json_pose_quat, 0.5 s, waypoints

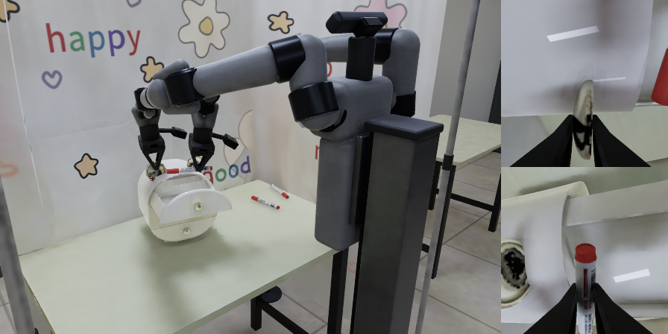R 427 162 259, 18 6 -98, -89 43 -14, 14. L 531 253 257, -1 -8 -100, -95 30 -1, 16. Camera -587 808 694, 72 -61 -34, -64 -76 0
{"right": {"position": [0.427, 0.162, 0.259], "rotation": [0.092, -0.532, 0.842, -0.024], "gripper": 0.014}, "left": {"position": [0.531, 0.253, 0.257], "rotation": [0.030, 0.589, -0.807, 0.030], "gripper": 0.016}}

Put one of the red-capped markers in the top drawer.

{"right": {"position": [0.427, 0.183, 0.257], "rotation": [0.090, -0.547, 0.832, -0.021], "gripper": 0.000}, "left": {"position": [0.529, 0.252, 0.256], "rotation": [0.035, 0.589, -0.807, 0.027], "gripper": 0.004}}
